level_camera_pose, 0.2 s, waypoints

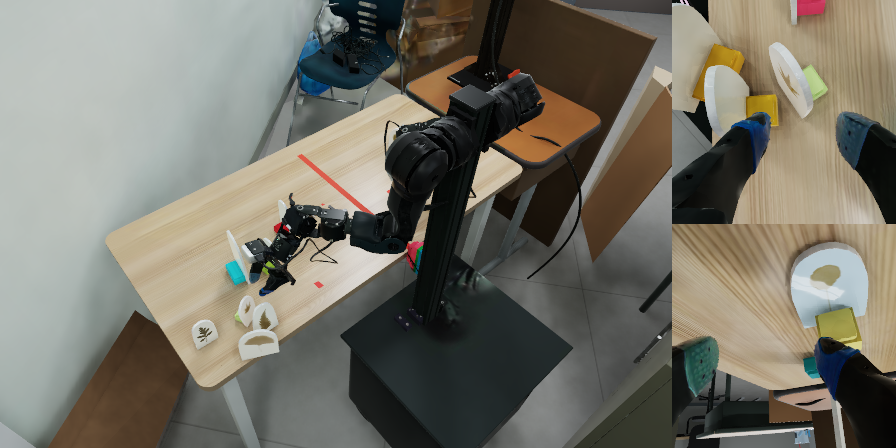R 281 995 1113, 41 89 19, -30 -7 95, 57. L -187 947 665, -54 73 -43, -57 6 82, 42. Camera 1048, 0 74 68, 100 0 0
R570749528541589519470493595057 L453737416446573457443506582042

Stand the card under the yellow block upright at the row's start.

R569748535552579532453495588058 L453737416446573457443506582040
